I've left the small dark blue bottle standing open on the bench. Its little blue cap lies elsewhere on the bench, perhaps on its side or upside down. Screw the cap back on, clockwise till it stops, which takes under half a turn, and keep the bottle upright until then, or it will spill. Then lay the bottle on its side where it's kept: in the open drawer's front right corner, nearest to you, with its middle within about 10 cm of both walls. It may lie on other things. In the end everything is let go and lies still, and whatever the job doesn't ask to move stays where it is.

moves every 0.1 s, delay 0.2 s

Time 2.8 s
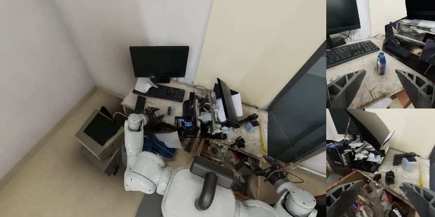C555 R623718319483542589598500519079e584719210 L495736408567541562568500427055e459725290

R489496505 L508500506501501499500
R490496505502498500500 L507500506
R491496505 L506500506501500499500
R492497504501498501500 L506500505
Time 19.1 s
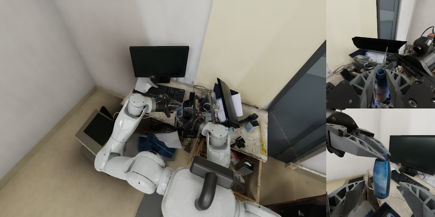C555 R519694378433521571573500569068e566723267 L522680379591534523524500403016e427699306

R501502500500500499492 L504499497
L504499497e495493501
L504500496e493491500
L503501497
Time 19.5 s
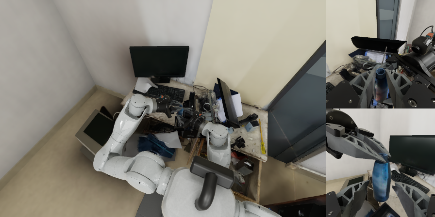C555 R520694378433521571573500569052e567723267 L523680378591534523524500403016e425698306

L503500497
L504500496
L503500497e494491500
R500500500500500500460 L502500499e494491500
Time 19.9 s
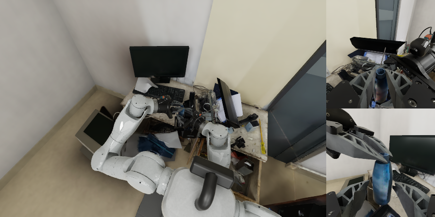C555 R520694378433521571572500569052e567723267 L524680376591534523525501403016e424696306

R500500500500500500460 L499502500
R500500500500500500463
R498499499500499500472
R498499499500500500472
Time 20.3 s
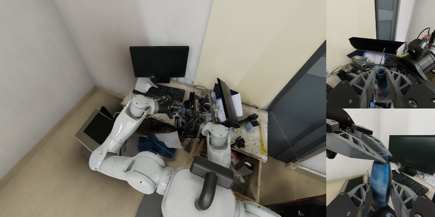C555 R520694378433521571573500569028e567723267 L525679376591534523524500403016e423694306

R498499499500500500472
hold
hold
hold
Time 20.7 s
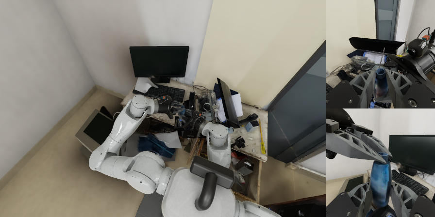C555 R520694378433521571573500568028e567723267 L525679376591534523524500403016e423694306

hold
L500501501500501500518
L500501501500501500518
L500500500500500500513
R503501501
R503501501
R502501501
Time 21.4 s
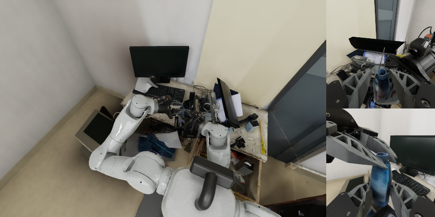C555 R519694378432521571572500569028e567723267 L525680376591534522524500403033e423694306

hold
L488491500500500500513
L476481499500500500513
L466473501500500500507
L461469501e488483493
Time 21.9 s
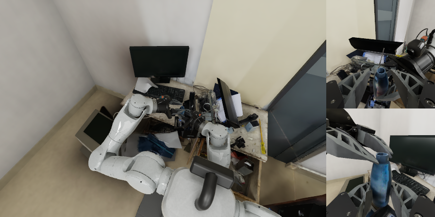C555 R519694378433521571573500569028e567723267 L520676375591534522523500403044e421693305

L475481502e491487495
L492495502
hold
hold
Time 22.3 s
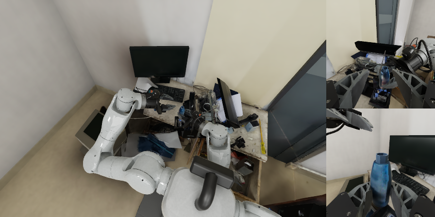C555 R519694378433521571573500569028e567723267 L511668376591534522523500403045e419689303

hold
L500500501e500500500
L501499505500498499500e501501501
L502498510499497497500e502502502
L503498514498497495500e503504504
L503498521497495493500e505505506
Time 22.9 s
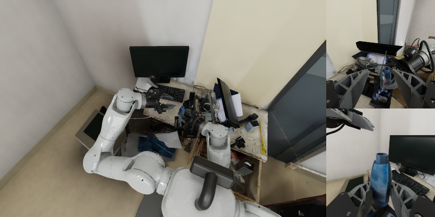C555 R519694378433521571573500569028e567723267 L511668377592532524525499403045e419689304

L504498525496493492500e506505507
L505498529495493491500e506505509
L505500533494492491500e507505511
L504503538493490491500e509506512
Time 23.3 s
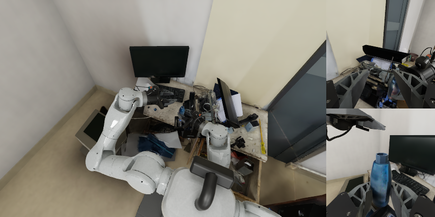C555 R519694378433521571573500569028e567723267 L512666388592523530533491406045e421691307

L504506540492489490500e509506512
L505510542490489490500e510505513
L505516544488488492500e511504515
L505521545487487493500e512503516
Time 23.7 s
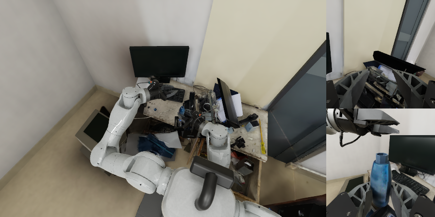C555 R519694378433521571573500569028e567723267 L514668405589514543545474415045e425693312

L505527544486487494500e512503517
L504534543484486496500e513502518
L504540541483486498500e513500518
L504545537482486499500e514498519
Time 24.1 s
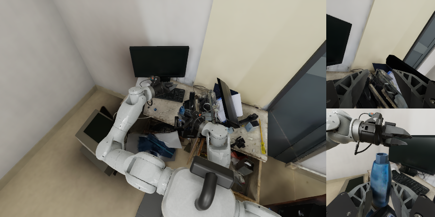C555 R519694378433521571573500569028e567723267 L514679424580518558559453434045e429693319

L503550533481486501500e514497519
L501554527480486504500e514496519
L498556522480486506500e514494519
L496556516480487508500e514493519
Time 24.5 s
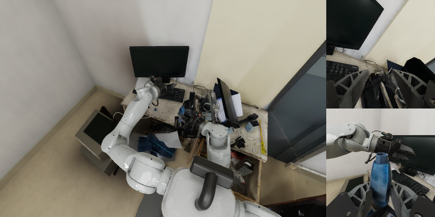C555 R519694378433521571573500569028e567723267 L514700438565536567571439464045e435692326

L492556509480488510500e514492518
L488553504481488511500e513491517
L483550499481488512500e512489516
L480545494482489513500e511488515
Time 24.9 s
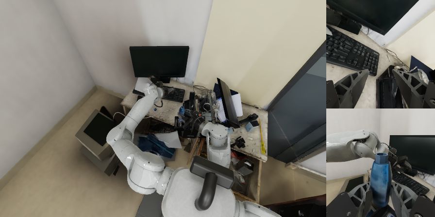C555 R519694378433521571573500569028e567723267 L510723442545563562582443498045e440689334

L476538491483489514500e511488514
L474533488484490514500e511488513
L473526486485490513500e510488512
L472520485486491513500e509488511
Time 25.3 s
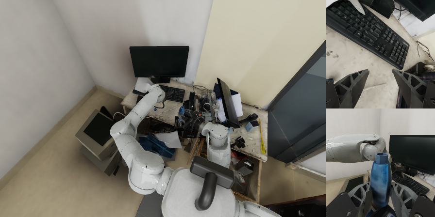C555 R519694378433521571573500569028e567723267 L499740438522585548589463525045e444685339

L473514486488492513500e508489510
L474510486489492511500e507490508
L477506487490493510500e506491507
L479503489492495509500e505492506
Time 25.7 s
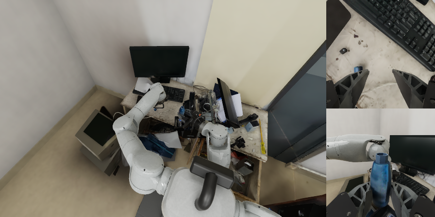C555 R519694378433521571573500569028e567723267 L488747431501595531589485542045e447680343

L485501491494496507500e503493504
L488500494496497505500e502495503
L494500497498498503500e501497501
L498500499e500499500
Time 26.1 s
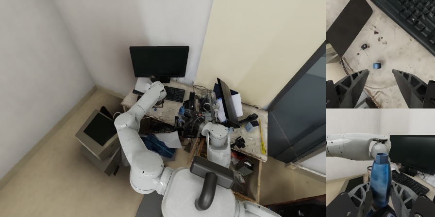C555 R519694378433521571573500569028e567723267 L481748427489597522587499549045e449678345

hold
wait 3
L499505500
L499509501
L499511500
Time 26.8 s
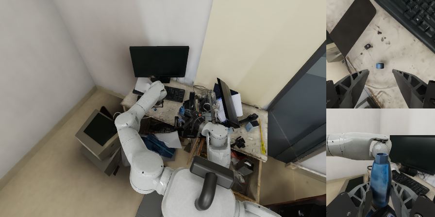C555 R519694378433521571573500569028e567723267 L480749427488597521587500550045e449677345

L499510500
L499509500
L499509500e501496502
L499508500500499500500e500495502
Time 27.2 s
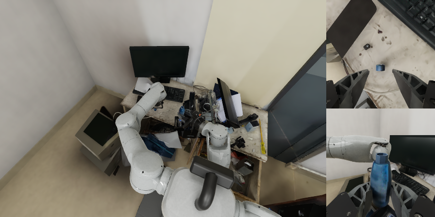C555 R519694378433521571573500569028e567723267 L479752427488597521587500550045e450678345

L496505501
L498505501
L499505501
L500506500
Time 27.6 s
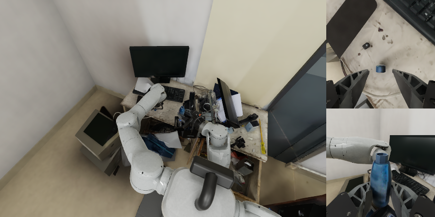C555 R519694378433521571573500569028e567723267 L479755427487597521586500551045e450677346

L500506500
L500505500
L499505500500500500492
L499506501500500500492
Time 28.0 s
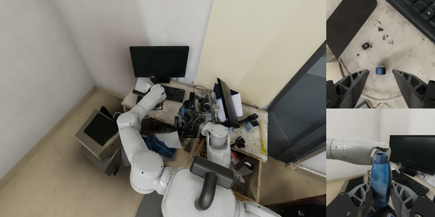C555 R519694378433521571573500569028e567723267 L479757428487597521586500551045e451678346

L500506501
L500506500e502496502
L500505500e501496502
L497503502
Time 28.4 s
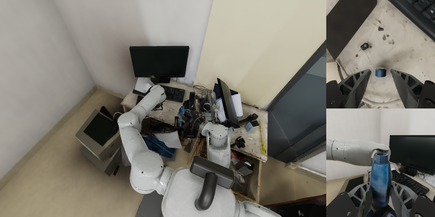C555 R519694378433521571573500569028e567723267 L479759428488597521586500551038e452678346

L498502501500500500462
L500501500500500500462
L501501500500500500477
L501501500500500500480
